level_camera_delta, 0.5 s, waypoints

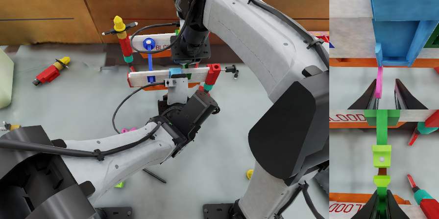R 64 396 360, -3 95 30, 100 1 9, 10. L 25 460 272, -9 51 86, 99 0 11, 22. Camera 553, 0 90 43, 100 0 0

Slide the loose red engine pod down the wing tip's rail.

R500500500500500500490 L495484474500499500524
